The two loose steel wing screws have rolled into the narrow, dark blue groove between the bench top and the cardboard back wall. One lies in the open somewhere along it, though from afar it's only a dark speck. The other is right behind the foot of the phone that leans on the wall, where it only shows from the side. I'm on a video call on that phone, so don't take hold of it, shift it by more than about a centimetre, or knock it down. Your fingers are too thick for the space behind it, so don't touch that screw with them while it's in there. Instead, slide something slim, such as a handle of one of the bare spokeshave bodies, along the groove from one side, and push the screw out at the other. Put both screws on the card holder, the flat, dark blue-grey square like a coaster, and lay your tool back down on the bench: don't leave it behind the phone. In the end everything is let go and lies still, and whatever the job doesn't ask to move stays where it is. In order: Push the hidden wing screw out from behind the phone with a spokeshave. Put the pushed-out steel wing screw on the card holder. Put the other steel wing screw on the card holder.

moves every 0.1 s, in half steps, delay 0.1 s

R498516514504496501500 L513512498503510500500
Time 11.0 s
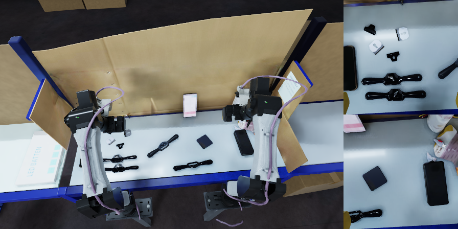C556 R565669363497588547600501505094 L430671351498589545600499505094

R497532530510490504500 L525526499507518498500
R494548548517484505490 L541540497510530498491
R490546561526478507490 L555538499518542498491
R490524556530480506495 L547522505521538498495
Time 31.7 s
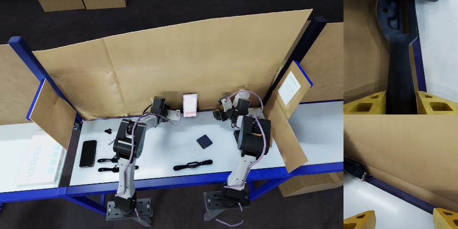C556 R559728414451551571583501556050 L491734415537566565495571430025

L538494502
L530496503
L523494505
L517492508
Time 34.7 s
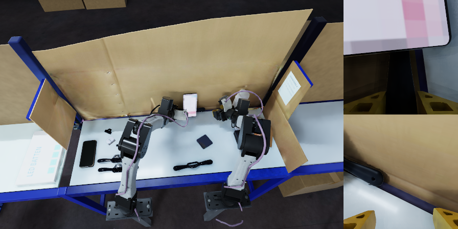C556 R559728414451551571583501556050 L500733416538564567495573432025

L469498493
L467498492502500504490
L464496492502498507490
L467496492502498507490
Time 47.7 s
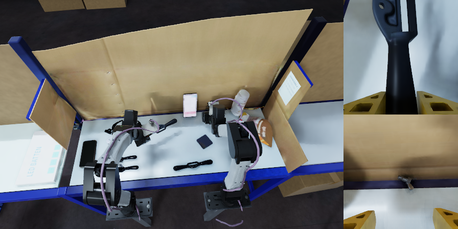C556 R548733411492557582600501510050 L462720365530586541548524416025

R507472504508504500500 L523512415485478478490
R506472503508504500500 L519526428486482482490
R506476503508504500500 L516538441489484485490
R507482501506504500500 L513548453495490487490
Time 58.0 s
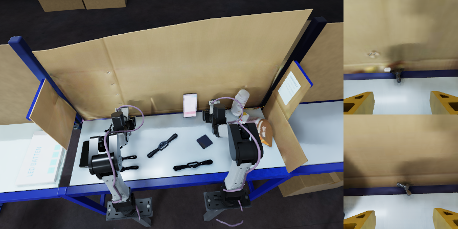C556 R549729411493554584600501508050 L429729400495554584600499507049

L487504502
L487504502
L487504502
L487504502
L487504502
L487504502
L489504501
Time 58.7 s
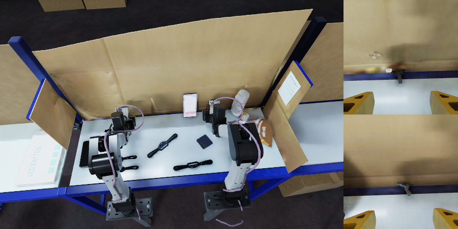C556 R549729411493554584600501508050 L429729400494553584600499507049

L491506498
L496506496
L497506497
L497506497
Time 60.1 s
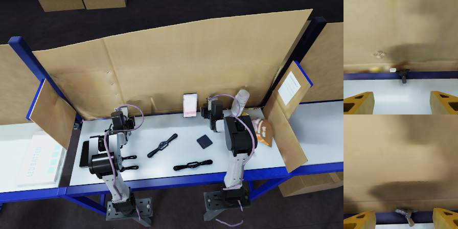C556 R548734422492552585600501508050 L428729400492554584600500509049

R503554506493500499500
R503552503493500499500
R504552501493500499500
R504550501
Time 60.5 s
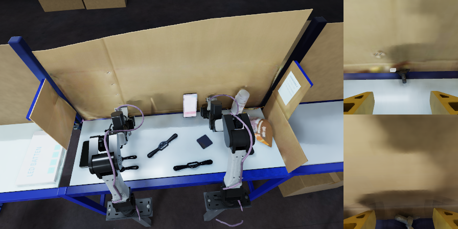C556 R548737424493552585600501508050 L428729400492554584600500509049

R504548501
R503546503
R503544503
R503538503
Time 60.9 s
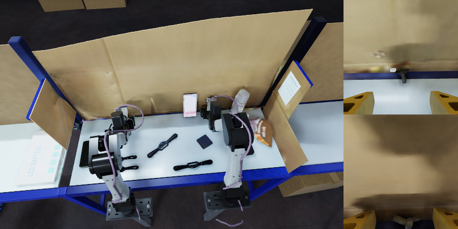C556 R548740424493552585600500508050 L428729400492554584600500509049

R503534503
R503528503
R503528503
R503528503
R503528503
R503528503
R503528503
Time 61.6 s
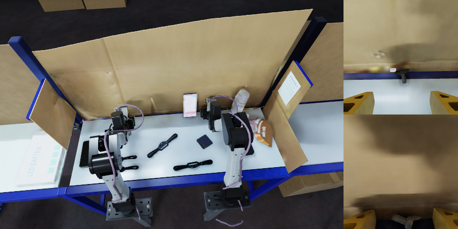C556 R548741424493553584600500508050 L428729400492554584600500509049

R503522503
R503516503
R503516503
R503516497
R504516493
R504516493
R503516494
R503516494
R503516494
R503516494
R503516494
R503516494
R504516493
R504516490
R504516487
R504516487500500500495
R504516487500500500495
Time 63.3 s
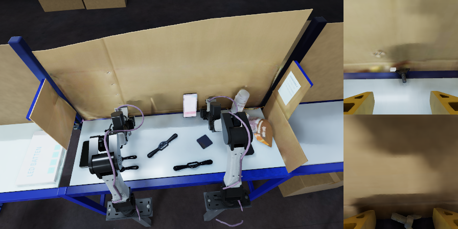C556 R548742424493553584600500508048 L428729400492554584600500509049

R504516487499500499495
R502518486497500500495
R502518486497500500495
R504518487497500500495
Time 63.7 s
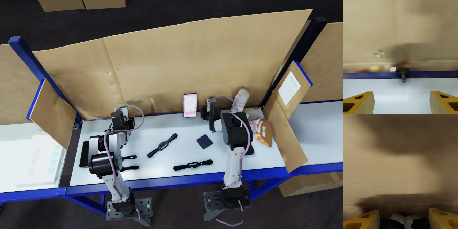C556 R548742424493553585600500508042 L428729400492554584600500509049

R504518487497500500495
R502518486497500500495
R502518486497500500495
R502518486497500500495
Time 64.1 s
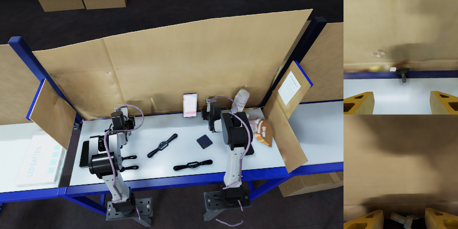C556 R548742424493552585600500508035 L428729400492554584600500509049

R502518486496500499495
R502518486496500499495
R502518486496500499495
R502518486496500499495
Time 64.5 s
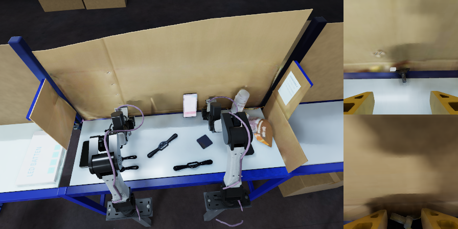C556 R548742424493552585600500508028 L428729400492554584600500509049

R502518486496500499495
R502518486496500499495
R502518486496500499495
R501518487494500500495
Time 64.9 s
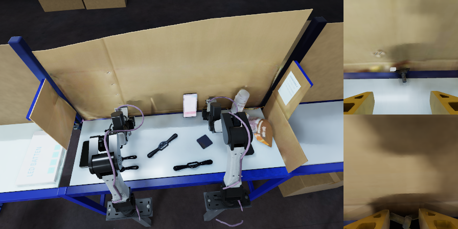C556 R548741424493551586600500508025 L428729400492554584600500509049

R502518489494500500508
R502518489493500499500
R502518489493500499500
R502518489493500499500
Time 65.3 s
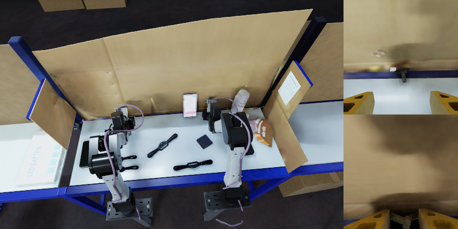C556 R548741424493551586600500508025 L428729400492554583600500509049

R501518490493500499500
R501518490493500499500
R501518490493500499500
R499518489493500499500
R499518489493500499500
R499518489493500499500
R499518489493500499500
R501518490494500500500
R501518490494500500500
R501518490494500500500
R501518490492500500500
R499518489492500500500
R499518489492500500500
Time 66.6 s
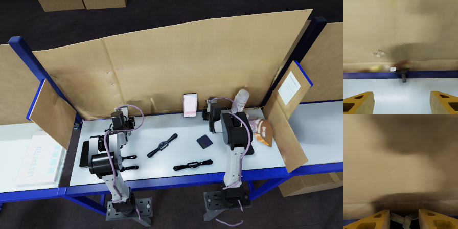C556 R548741424493551586600500508025 L428730400492554583600500509049

R501518490492500500500
R501518490492500500500
R501518490492500500500
R501518490492500500500
R501518490492500500500
R501518490492500500500
R501516490493500499500
R501516490493500499500
R501516490493500499500
R499508489493500499500
R501498487493500499500
R502482486493500499500
R502468483493500499500
R503452476494500500500
R503436473
R501418466
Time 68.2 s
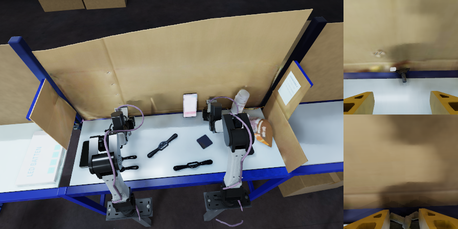C556 R549741419493557582600500508025 L428730400492554583600500509049

R503400464510500501500
R497392456514500502500
R493392448517500502500
R493412464517500502500
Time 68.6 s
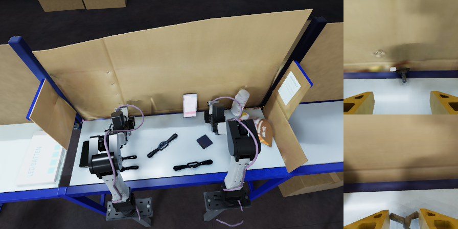C556 R550732410493559580600500508025 L428730400492554583600500509049

R490428458516500501500
R482438451514498502500
R479442443514498502500
R478438442514496502500
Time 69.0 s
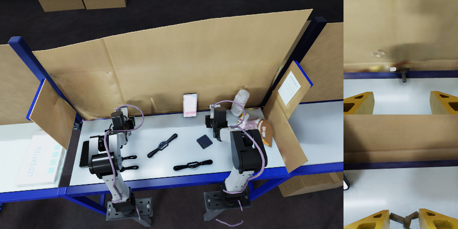C556 R548730398493561579600500509025 L428730400492554583600500509049

R478440442514496502500
R477448436513494504500
R476458435511494502500
R476466440510494504500
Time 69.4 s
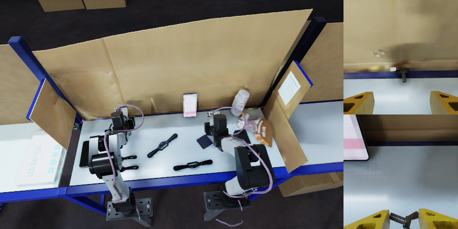C556 R546727387490562578599500513025 L428730400492554583600500509049

R476470449510494504500
R483468468511496502500
R482472481513498504500
R480474492513500504500
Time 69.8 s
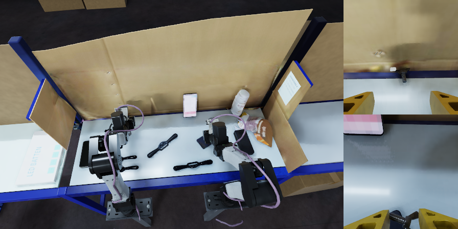C556 R543729376487564576599500517025 L428730400492554583600500509049

R480476495514500505500
R483472501517502505500
R488466508519502506500
R485462516522502506500
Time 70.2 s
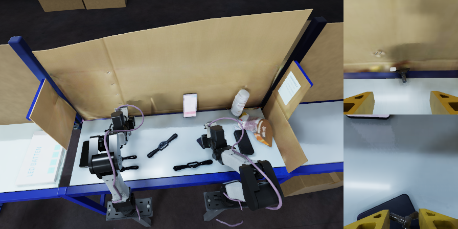C556 R541733372487567573598499518025 L428730400492554583600500509049

R484460523523502507500
R481462526524502506500
R481466526523502507500
R484466526522502506500
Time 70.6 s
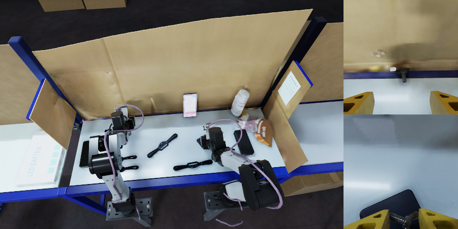C556 R540734371487567573598499518025 L428730400492554583600500509049

R489460527522504506500
R490456529522504506500
R489456527522502506500
R490456526520502508500
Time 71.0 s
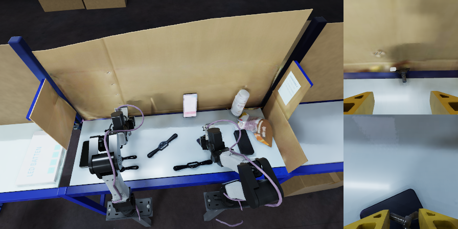C556 R540735371488566574598499518025 L428730400492554583600500509049

R490456526520502508500
R490456526520502508500
R490456526520502508500
R489456527520502508500
R490456526520500508500
R490460523519500506500
R490462523517500505500
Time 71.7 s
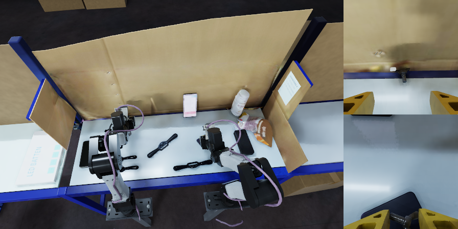C556 R540734372488565575599499517025 L428730400492554583600500509049

R491462522517500505500
R490464520517500505500
R490464520517500505500
R491464519516500504500
R492466517514500505500
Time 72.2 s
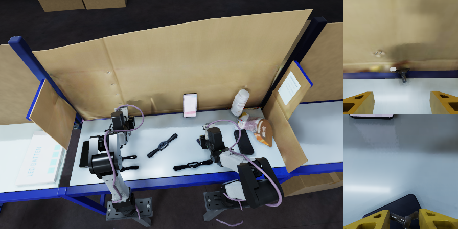C556 R539733372487564575599499517025 L428730400492554583600500509049

R492466517514500505500
R492466517514500505500
R492466517514500505500
R492466517514500505500
R492468517514500505500
R494472516513500504500
R495482512509500502500
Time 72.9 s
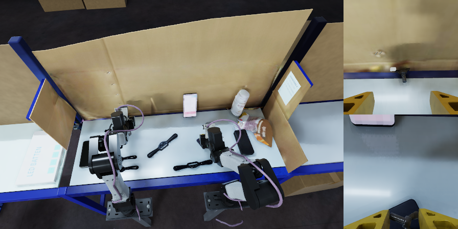C556 R539731373487562578599500517025 L428730400492554583600500509049

R496488507
R497490506
R497490506
R497492506
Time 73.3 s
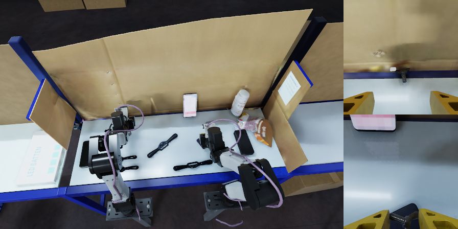C556 R539730374486560579599500517025 L428730400492554583600500509049

R499500504
R499508504
R499522501
R500534497
R498532496
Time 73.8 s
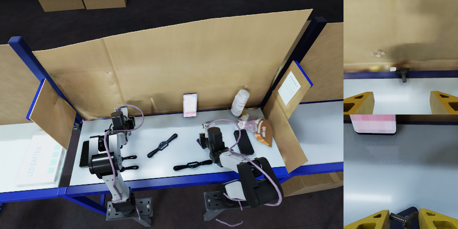C556 R539732374486560579599500517025 L428730400492554583600500509049

R499522499
R497516503
R501518501
R500518500
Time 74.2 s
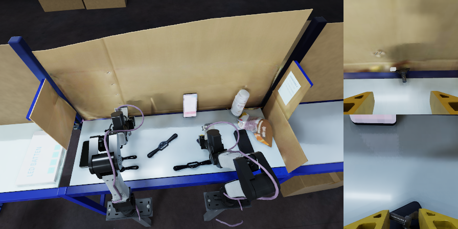C556 R538735374486559579598500517025 L428730400492554583600500509049

R500516500
R500518500
R501516499
R501512499
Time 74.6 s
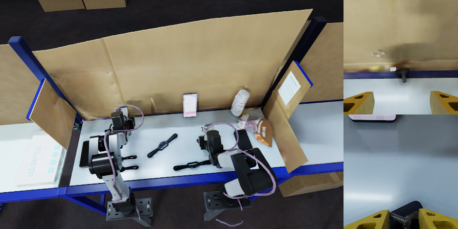C556 R538737374486559580598500517025 L428730400492554583600500509049

R501506499
R501506499
R501508499499500499514
R501508496499500499513
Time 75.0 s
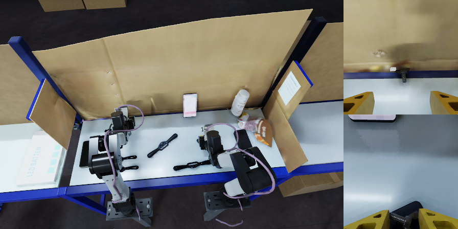C556 R538737374486558580598500517030 L428730400492554583600500509049

R501510496497502500507
R501510496
R501510496
R503510497
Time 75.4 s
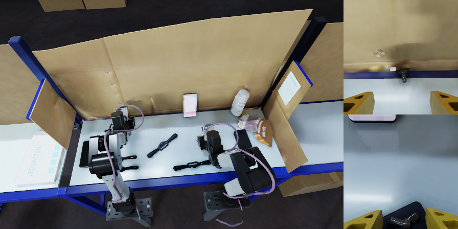C556 R538737374486558580599501517037 L428730400492554583600500509049

R503510497
R501510496
R501510496
R501510496
R501510496
R503510497
R503510497
R503508497
R503506497
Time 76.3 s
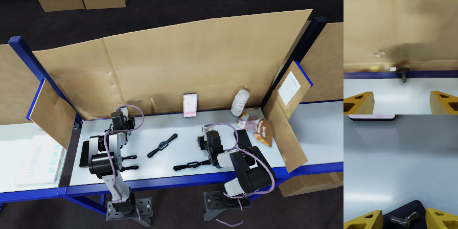C556 R538738374486559580599501517037 L428730400492554583600500509049

R503504497
R503504497
R503504497
R503504497
R503504497
R501504499
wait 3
R501486499
R501470496
R503446494
R501426496
R511420494497502497500
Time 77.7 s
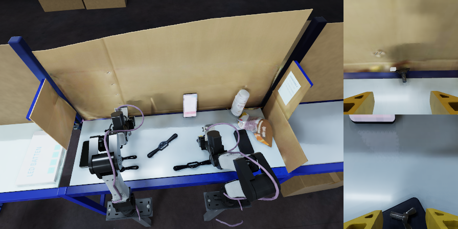C556 R539731373486557581599501516037 L428730400492554583600500509049

R524424489491506498500
R547440481486514498500 L498510511500500500495
R564454477481518497500 L498522523500502500495
R561470477481518497500 L498526528
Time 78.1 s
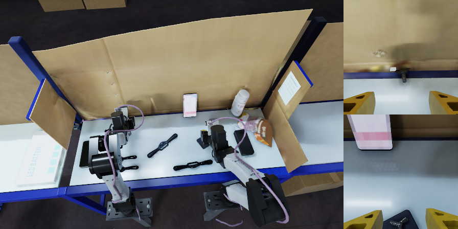C556 R544718373491556582599501511037 L428730400492555583600500509045

R561472477480518498500 L498530538501500499495
R564466477483518501500 L498526544506500500495
R570458480486520501500 L497522551507500501495
R570450480487520502500 L501522544507502501500
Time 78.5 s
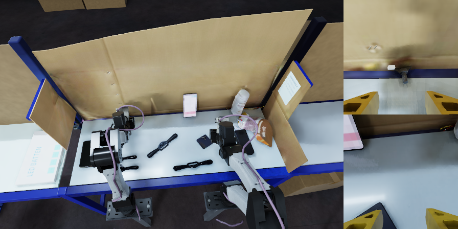C556 R554715371501562579600500498037 L427736403492557582600500509040

R567450480487518502500 L502520537507502501500
R564452477487516502500 L503516530507500501500
R561454477489514501500 L504514525507500501500
R553458478489512501500 L502510521507500501500
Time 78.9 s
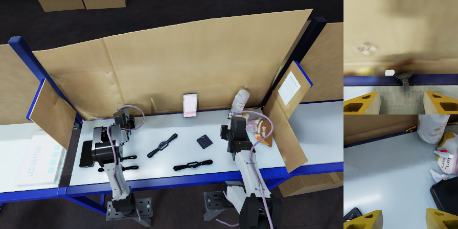C556 R568707369513566574598501482037 L427741406492557582600500509038

R544460481490510502500 L501506520506500500500
R535466483492506500500 L501506517
R519478488493502502500 L502506515
R515482489493500502500 L503510514
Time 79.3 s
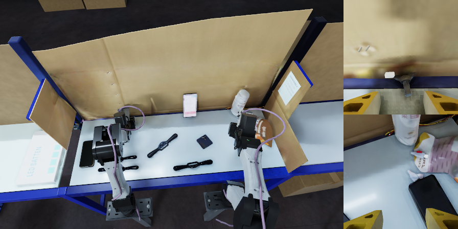C556 R575702368519568571597500474037 L427742407492555583600500509038

R512480492493500502500 L503510514
R515476495 L503512514
R513474495497500500500 L505512513
R511478494 L506514511
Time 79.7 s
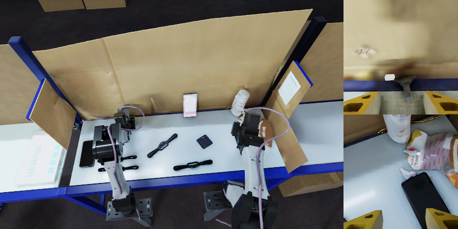C556 R579701367521570568596500471037 L427742408492554584600500509038

R510478495499500501500 L505516510
R513476495 L505516510
R508478497499500501500 L505516510
R503480497 L506516508
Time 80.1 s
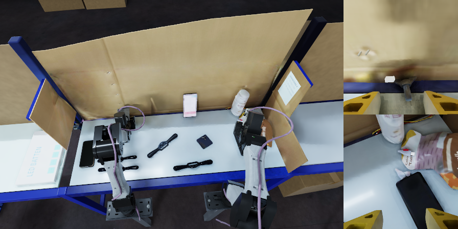C556 R582700366522571567595500468037 L426742408492554584600500509038

R499484499 L505516507
R497484497 L505516507
R497484500 L505516507
R497484500 L505516507
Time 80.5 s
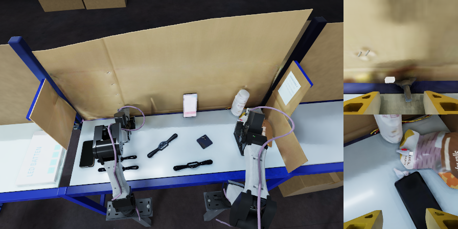C556 R582700366522571566595500468037 L426742408492554584600500509038

R497482500 L505516507
R497482500 L504516504
R497482500 L504516498
R497482500 L505516494
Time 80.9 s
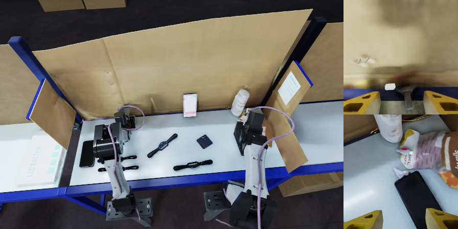C556 R582700366522572566595500468037 L426742410492552585600500509038

R497482500 L504516493
R497482500 L504516493
R497484500 L504516493
R499492499 L504516493
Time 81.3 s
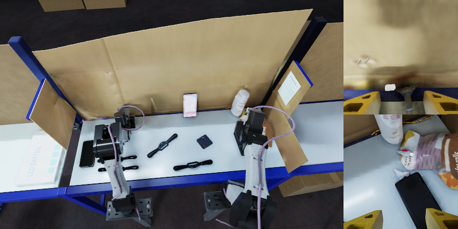C556 R581698366522571567595500469037 L426742410492552585600500509038

L504516493
L504516493
L504516493
L504516493
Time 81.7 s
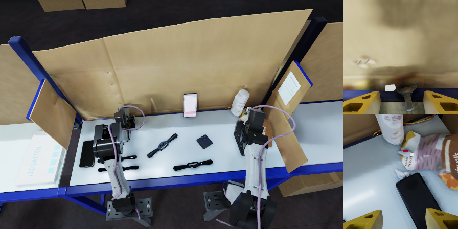C556 R581698366521571567595500470037 L426742410492552585600500510038

L504516493
L504514493
L504514493
L504514493
L504514493
L504514493
L504514493
L502514491
L502514491494500500495
L502514491494500500495
L502514491494500500490
L504514493494502500490
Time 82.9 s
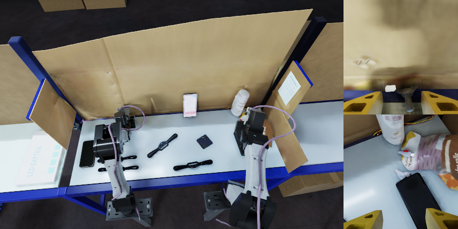C556 R581698366521571567595500470037 L426742410491552585599500510030

L502514491494502500490
L502514491494502500490
L502514491494502500490
L502514491494502500491
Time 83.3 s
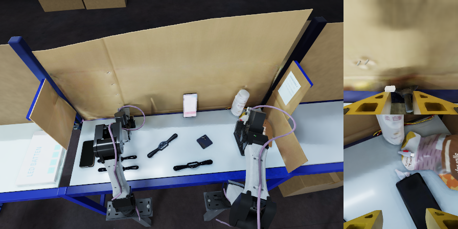C556 R581698366521571567595500470037 L426742410491552585599500510017

L502514491494502500493
L502514491494502500494
L502514491494502500495
L502514491494500500495
